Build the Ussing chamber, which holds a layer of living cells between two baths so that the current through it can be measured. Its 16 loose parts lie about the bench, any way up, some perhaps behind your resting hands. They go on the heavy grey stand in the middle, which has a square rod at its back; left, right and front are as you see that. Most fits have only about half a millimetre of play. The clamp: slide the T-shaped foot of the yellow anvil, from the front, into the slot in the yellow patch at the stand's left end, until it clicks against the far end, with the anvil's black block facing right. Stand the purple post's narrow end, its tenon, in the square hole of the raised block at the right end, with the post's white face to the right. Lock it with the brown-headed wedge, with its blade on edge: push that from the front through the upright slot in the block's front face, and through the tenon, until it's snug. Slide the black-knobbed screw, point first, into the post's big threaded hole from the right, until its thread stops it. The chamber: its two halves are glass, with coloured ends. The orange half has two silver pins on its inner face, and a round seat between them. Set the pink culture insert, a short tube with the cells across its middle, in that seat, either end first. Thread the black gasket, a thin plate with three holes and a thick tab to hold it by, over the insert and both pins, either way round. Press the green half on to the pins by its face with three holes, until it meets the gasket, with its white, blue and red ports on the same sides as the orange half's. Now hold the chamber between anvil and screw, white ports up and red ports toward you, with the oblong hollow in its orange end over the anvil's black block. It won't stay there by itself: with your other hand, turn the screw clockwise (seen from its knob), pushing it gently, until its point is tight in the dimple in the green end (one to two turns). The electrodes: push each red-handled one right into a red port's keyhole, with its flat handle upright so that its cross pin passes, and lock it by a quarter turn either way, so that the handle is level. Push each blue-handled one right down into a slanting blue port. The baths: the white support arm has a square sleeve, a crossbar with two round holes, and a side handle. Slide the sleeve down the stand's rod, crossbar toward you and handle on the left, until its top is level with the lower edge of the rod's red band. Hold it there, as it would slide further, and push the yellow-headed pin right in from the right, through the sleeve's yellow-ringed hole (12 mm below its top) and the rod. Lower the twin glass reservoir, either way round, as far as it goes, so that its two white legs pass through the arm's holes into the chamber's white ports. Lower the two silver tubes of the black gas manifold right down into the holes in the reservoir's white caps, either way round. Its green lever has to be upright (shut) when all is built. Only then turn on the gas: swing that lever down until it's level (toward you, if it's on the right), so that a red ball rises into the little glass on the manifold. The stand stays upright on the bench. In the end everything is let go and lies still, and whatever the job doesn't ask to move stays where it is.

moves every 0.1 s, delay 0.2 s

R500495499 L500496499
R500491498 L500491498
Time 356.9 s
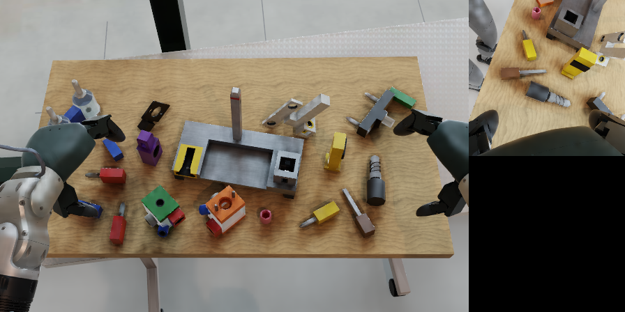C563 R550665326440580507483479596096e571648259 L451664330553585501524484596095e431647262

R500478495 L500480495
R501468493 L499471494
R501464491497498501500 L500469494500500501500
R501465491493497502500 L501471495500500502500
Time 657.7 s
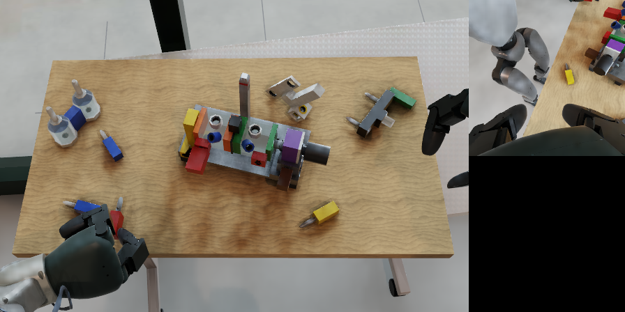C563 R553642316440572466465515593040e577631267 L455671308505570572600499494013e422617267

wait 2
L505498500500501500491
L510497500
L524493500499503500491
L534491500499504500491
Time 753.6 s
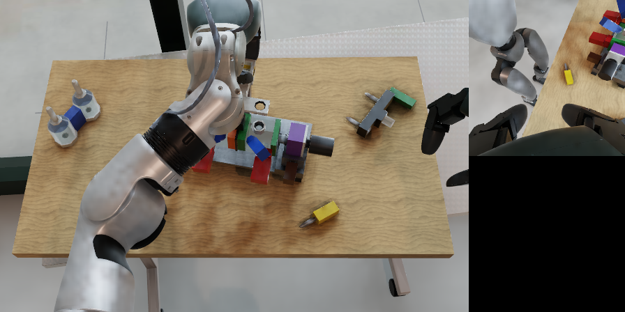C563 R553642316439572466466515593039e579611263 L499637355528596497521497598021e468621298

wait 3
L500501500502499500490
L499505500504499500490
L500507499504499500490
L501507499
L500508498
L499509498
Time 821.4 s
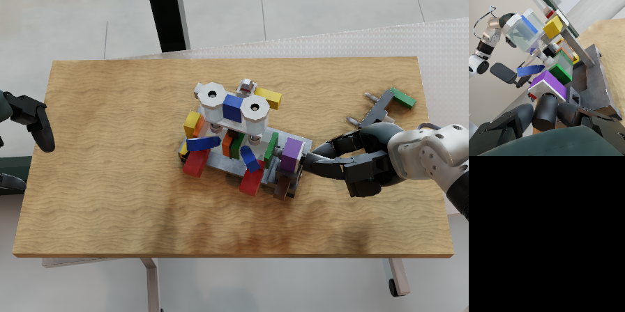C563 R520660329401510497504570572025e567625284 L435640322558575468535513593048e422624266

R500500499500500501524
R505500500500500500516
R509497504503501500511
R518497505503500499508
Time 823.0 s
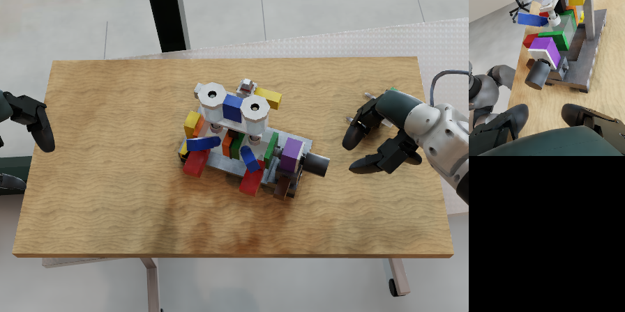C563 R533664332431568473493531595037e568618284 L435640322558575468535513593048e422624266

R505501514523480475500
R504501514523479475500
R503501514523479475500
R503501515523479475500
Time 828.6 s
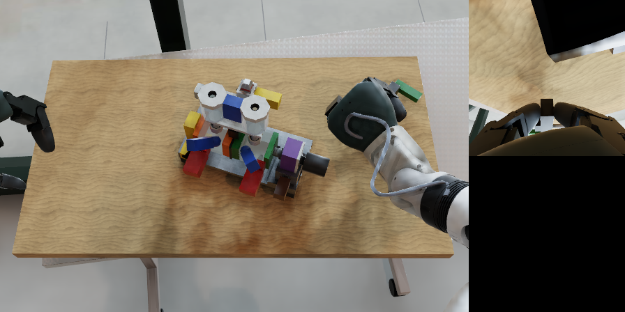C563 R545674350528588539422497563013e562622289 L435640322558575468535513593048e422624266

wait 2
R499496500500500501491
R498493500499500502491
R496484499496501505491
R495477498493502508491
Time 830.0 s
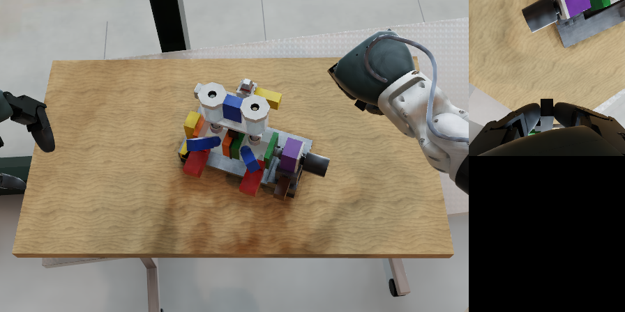C563 R535648343498600504432495573013e566607285 L435640322558575468535513593048e422624266

R477465484482504520491
R477466484483503520491
R477467484483504520491 L500496500501502502482
R476468484483504520491 L501492500502504503482
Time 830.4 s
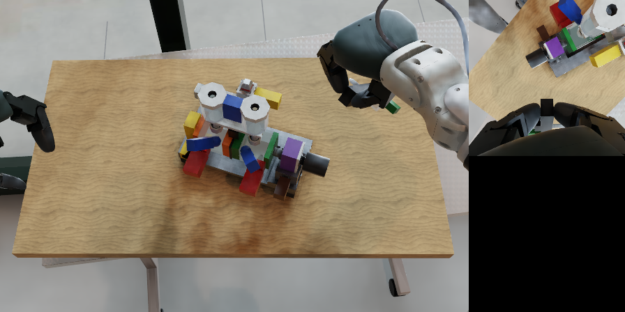C563 R528637337476596484437497578013e565604284 L435640322558575468535513593048e422624266

R477469484483505520491e496498503 L506482499506510509487
R477471484482504520491e496499503 L510476497508514514494
R477472485483504520491 L519472494510520519500
R477473485483505520491 L526473493511523521500
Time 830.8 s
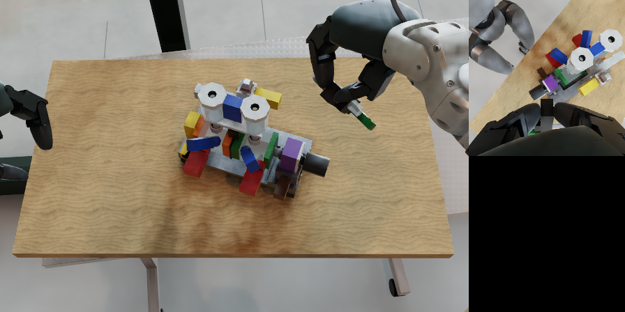C563 R521628332458585470443501582013e564602285 L437634322549581468543510590035e423622267

R478475484483505519491 L531476492512524523500
R478477484482505519491 L533479491512523523500
R478481484482504519491 L535482491511523523500
R479483484482504520491 L536484491511523522500
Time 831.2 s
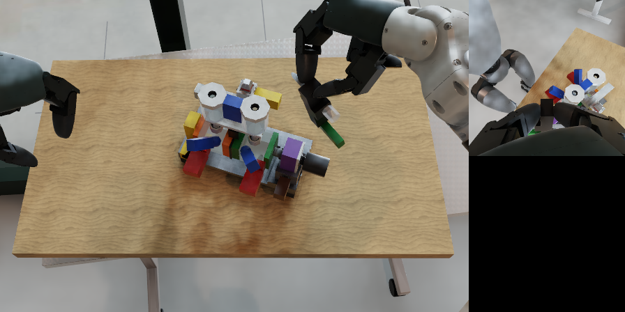C563 R514619327438567458448506586013e563601285 L448623320517594472564511576035e424617271

R480486484483504520491 L537488491511523523500
R480490485482504519491 L537489492511523523500
R482497486482503519491 L538491492511523523500
R484501488483504518491 L538492492512522523500
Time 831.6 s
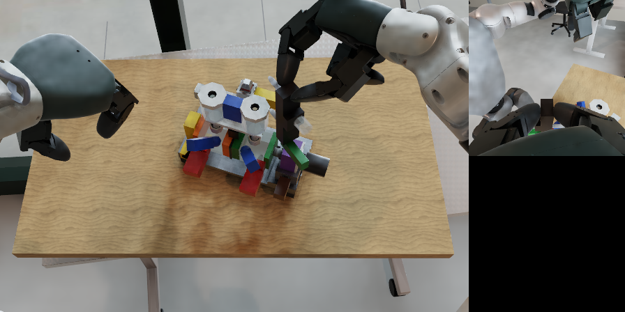C563 R506614322422539451453514587013e563602286 L465616316481598490582521553035e429613279

R488506490486503516491 L537495493512522524500
R491508492490502513491 L537495493512522524500
R494506495494501509491 L537497494512523524500e528478518
R496502497497500506491 L536498494513523524500e529476514
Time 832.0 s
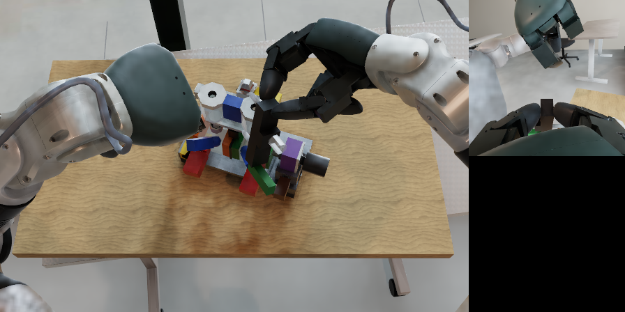C563 R503617320415519451455521587013e564606286 L478613312458590512587535535035e437608287

R497497498499499504491 L536501496512522524500
R498497498500499503491 L537503496512523523500
R498496498500499503491 L534504498513522523500
R498496498500499503491 L532504499513521523500e532482504
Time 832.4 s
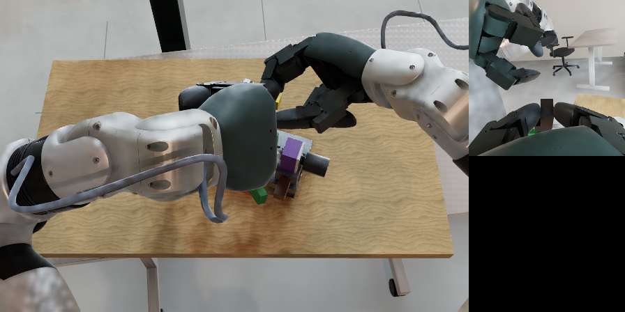C563 R502618320414515451455522586013e565608286 L494613308443569545581558513035e450600292

R498496498 L530508500513521523500e530483501
R498497498 L529511501513521523500
R499498499 L524519504513521522500
L520521506514521521500
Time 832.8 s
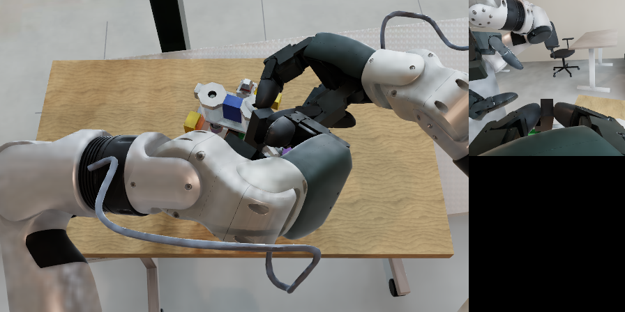C563 R502617319414513451454521586013e565608286 L504615306444547568567575503035e460597294

L511522508512517517500
L506522508509514514500
L500515510506507507500
L498507510503503503500
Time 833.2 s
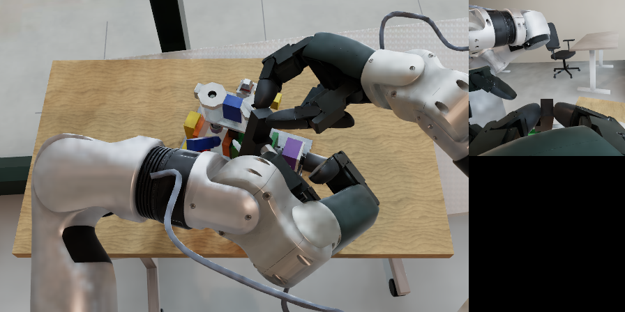C563 R502617319414513451454521586013e565608286 L509624307454527585550587500035e466598295

L498502507
L500501504
L501500502
L501500502
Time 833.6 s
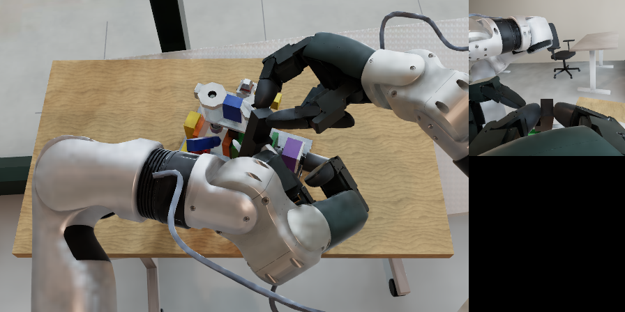C563 R502617319414512451454521586013e565608286 L508626309456524587548588500035e465600296

L501500502
L501500502
hold
hold
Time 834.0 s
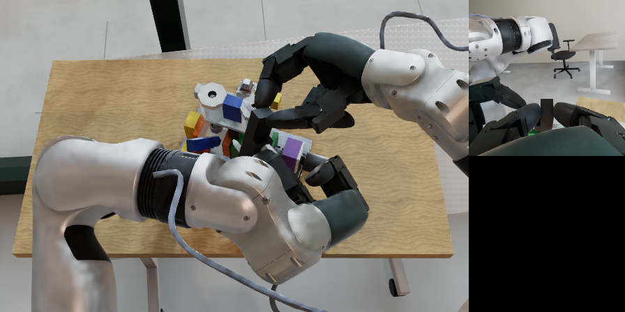C563 R502617319414512451454521586013e565608286 L508626309456523587548588501035e465600296

hold
hold
L502500502500498502500
L503501505500496503500
L501501507500496502500
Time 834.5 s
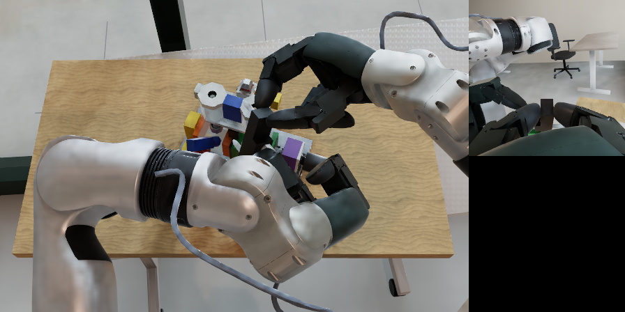C563 R502617319414512451454521586013e565608286 L508626310455523586547588501035e466600296

L497501507
L497500505
L497501504
L498501503
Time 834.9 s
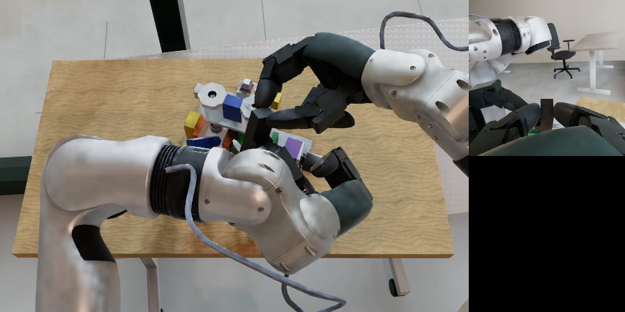C563 R502617319414512451454521586013e565608286 L508626312452522585546589503035e467600296

L498501502500500500488
L499500501500500500488
L499500501500500500491
hold
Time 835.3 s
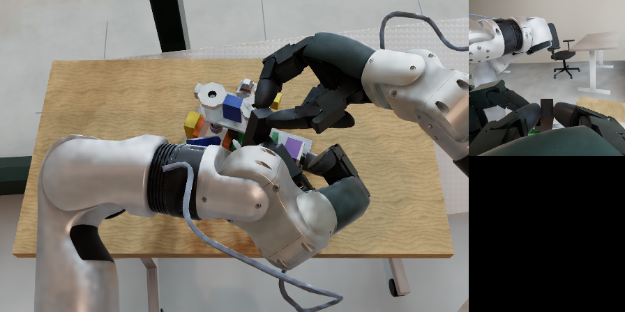C563 R502617319414512451454521586013e565608286 L508626313452522585545589503027e466600296

hold
hold
hold
L500500500500500500478
L500500500500500500478
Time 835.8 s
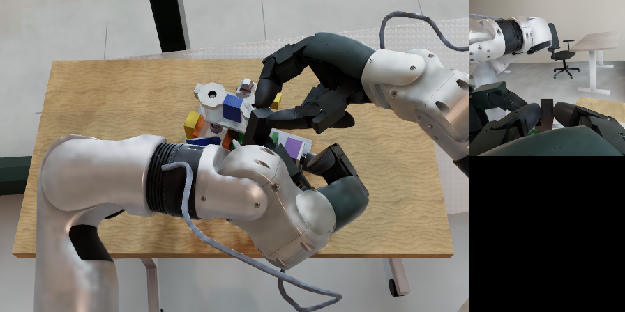C563 R502617319414512451454521586013e565608286 L508626313452522585545589503024e466600296

L500500500500500500488
L500501499499500500493
L500501499499500500493
L500501499499500500493
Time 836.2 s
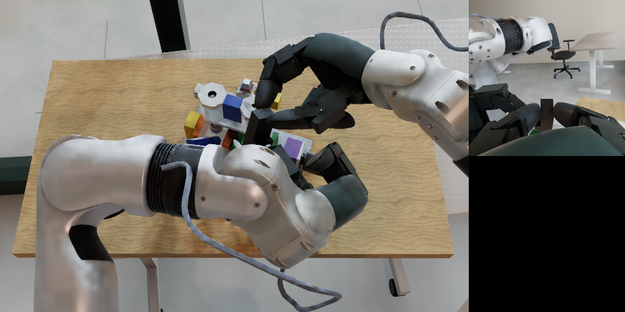C563 R502617319414512451454521586013e565608286 L508626313451521585545589504011e466600296

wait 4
R499499500501500500526
R499499500501500500526
R504498502501500500519
R509499505500500499514
R520500509501500497510
R528504513503501493508
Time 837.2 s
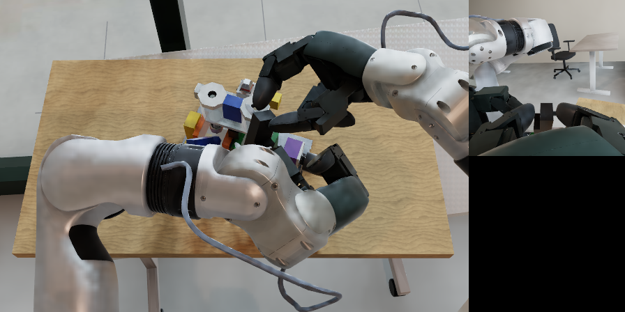C563 R503616319414511450452520586026e565608286 L508626313452523585546589502011e466600296

R540513509506501488506
R546521504508501484506
R555530497510501480505 L500499501499498498493
R558537493510500478505 L500499501498497495493
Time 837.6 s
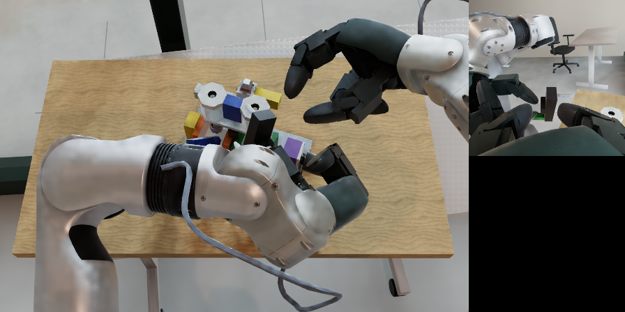C563 R518619322415525453457519588028e569607280 L508626313452522585546589503011e466601296

R559539490511499477505 L499497505494493489493
R557538489511499477505 L498494508492489484493
R550534489510499479505 L497492511490487481493
R544531490508499481505 L497492512489487479493
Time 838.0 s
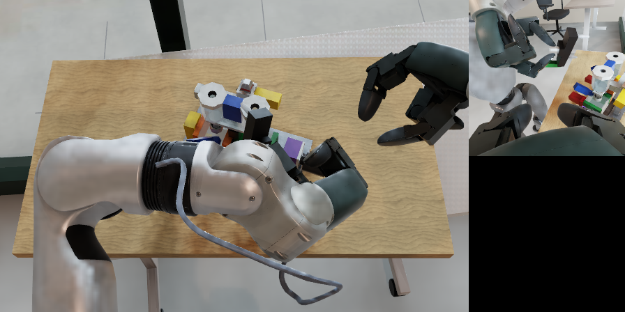C563 R537630319423548459462517591029e575607272 L507626314448531580553585502011e464601296

R535526492507499484505 L497491513489487479493
R529522493506499486505 L497490514490487479493
R520516496505500489505 L497490515490488479493
R513512497503500490505 L496490515490488479493
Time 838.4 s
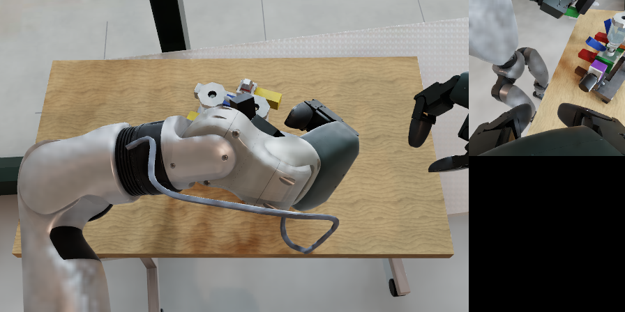C563 R550639316433565464464514592029e578607265 L505623319445552565571570503011e460603296

R507508498501500494505 L496490515489487479493
R505507498499501496505 L496489515489487479493
R504506499 L496490516490487479493
R504506499498501498500 L496490516490487479493
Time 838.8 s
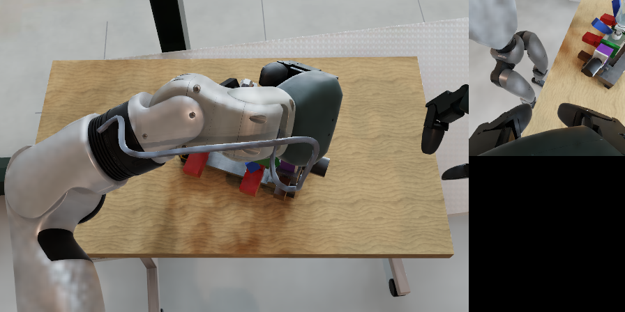C563 R552640316438571466464513592029e578607263 L503620325450572549584553508011e457604296

R504505499 L496490516490487479493
R504505499 L496490515490488479493
R503505499 L496491515490488479493
R502503499 L497492514490488479493
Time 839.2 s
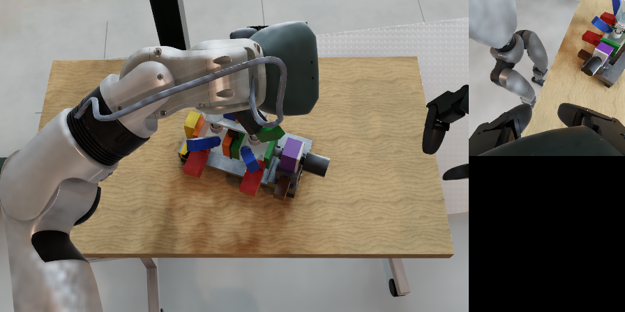C563 R553641316439571466465514593029e578607263 L501617332462587532592534517011e455605296

R501502499 L497493514490488479493
L497494513490488479493
L497496512491487479493
L498498511491487479493
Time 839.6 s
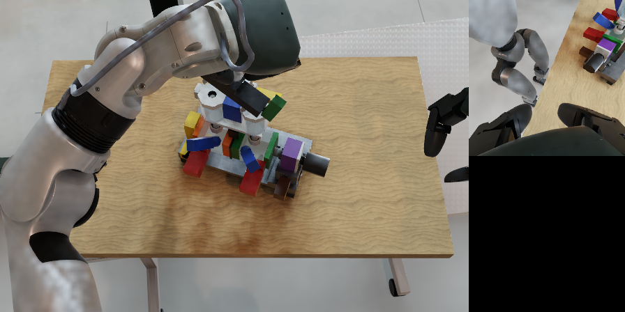C563 R553642316439571465465515593029e578607263 L499616337480597515595515529011e454607296

L499502507493490483493
L501505504495493487493
L502504501498497492493
L504502499501500496493
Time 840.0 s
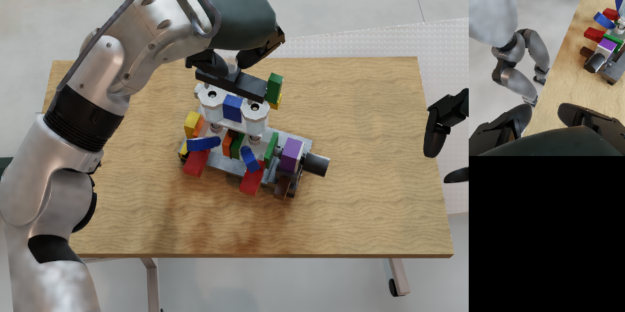C563 R553642316439571465465515592029e579607263 L496619341497600502590502543011e453610296

L504498499502501498493
L503496499
L502496499
L503496499
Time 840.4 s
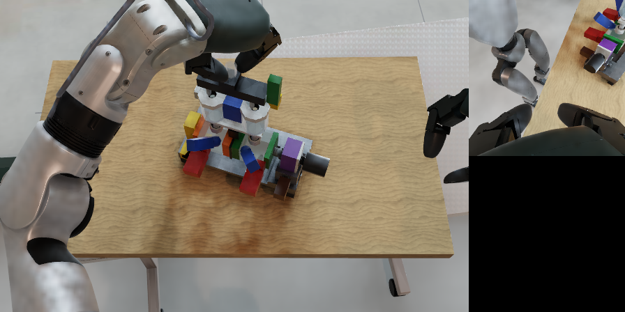C563 R553642316439571465465515592029e579607263 L497620341500600501590499543011e452612296

L503496499
L503496499
L503496499
L502497499
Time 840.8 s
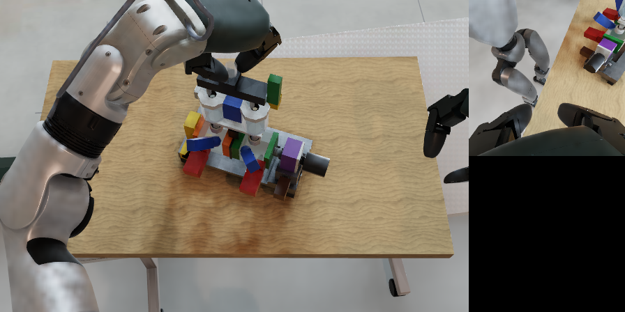C563 R553642316439571465465515593029e579607263 L497620341501600502590499543011e452612296

L501497500
L501497500
hold
hold
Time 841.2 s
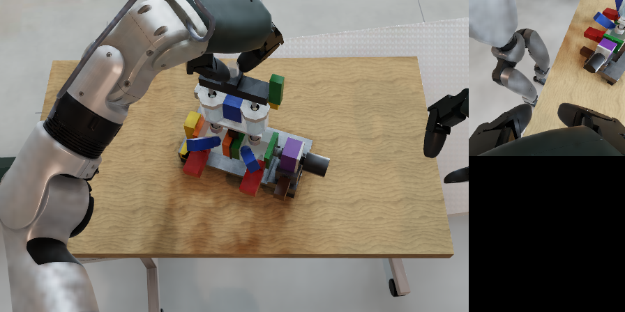C563 R553642316439571465465515593029e579607263 L497620341501600503591498542011e452612296

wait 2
L500501501501499500493
L500501502502498499493
L499502502
L499503500
L499504500
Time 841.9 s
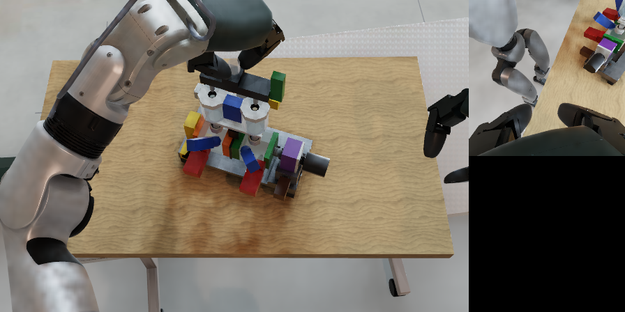C563 R553642316439571465465515593029e579607263 L498619341502600504590496544011e452612296

L499504500
L499505500
L499506500
L499506500
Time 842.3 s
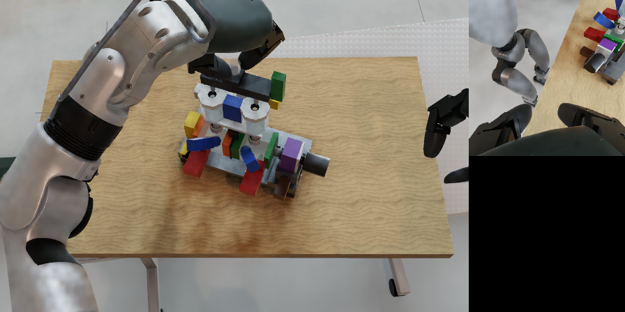C563 R553642316439571465465515593029e579607263 L498620341502600505590496544011e451612296

L498505500
L498507500
L498510500
L499509500
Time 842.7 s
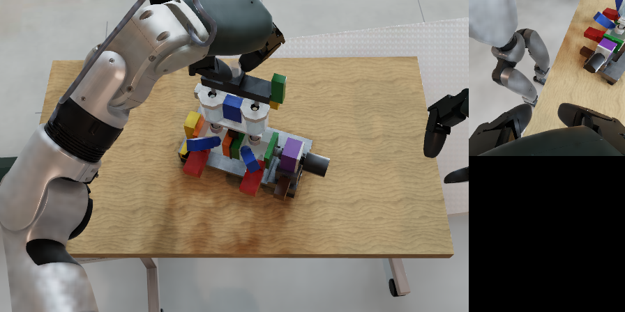C563 R553642316439571465465515593029e579607263 L498621341503600505590496544011e451613296

L499506500
L499504500
L499504500
L499504500
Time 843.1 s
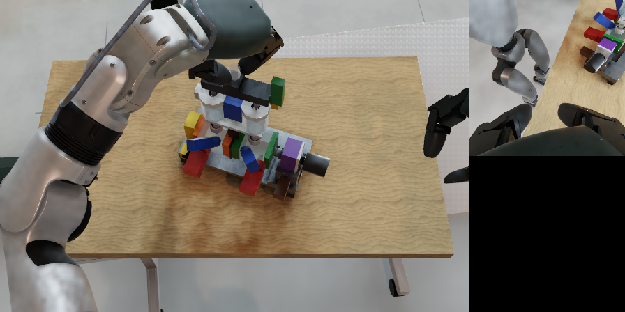C563 R553642316439571465465515593029e579607263 L498622341503600505590495544011e451614296

L499504500
L499503500
hold
hold
hold
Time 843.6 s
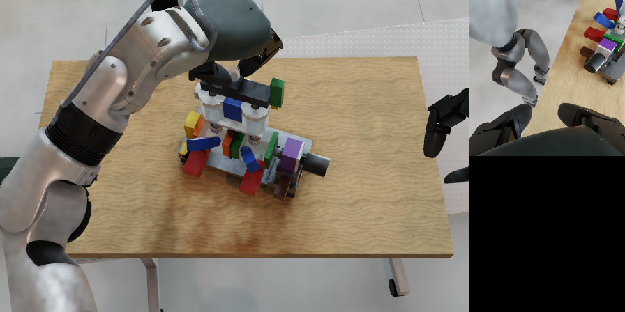C563 R553642316439571465465515593029e579607263 L497623341502600504590496544011e450614296

hold
L500503501499500501493
L500506501498501501493
L500508501
L500508501
L501506501
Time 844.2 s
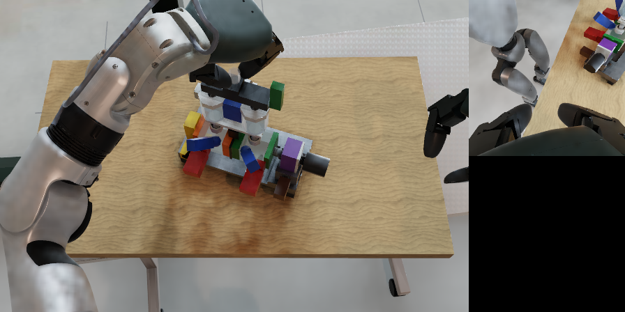C563 R553642316439571465465515593029e579607263 L497625341501600503590498543011e451615296

L501505500
L501507500
L501505500
L500502500
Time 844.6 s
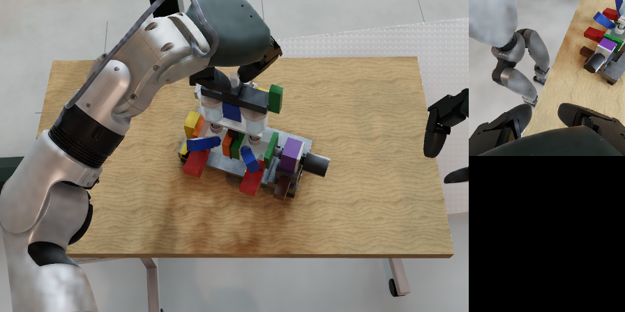C563 R553642316439571465465515593029e579607263 L497627341501600502590498543011e450616296

L500502500
L500502500
L500502500
L500502500
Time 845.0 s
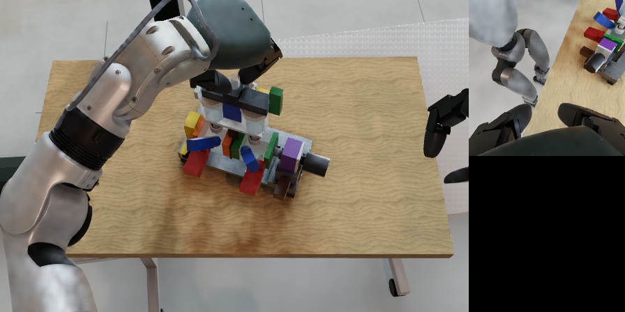C563 R553642316439571465465515593029e579607263 L497627342502600503590497543011e450616296

L500502500
L500502500
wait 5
L500502500500500501526
L500502500500500501526
L500496499500500500519
L499488499500500500513
L499479499502501500524
L500469499506502498522
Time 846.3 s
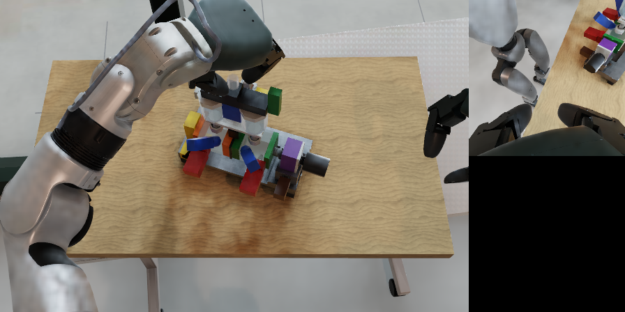C563 R553642316439571465465515593029e579607263 L497627341500600503590499543023e450616296

L497471495514505497517
L494477492520508496512
L491491486529512496509
L490502482533514496507
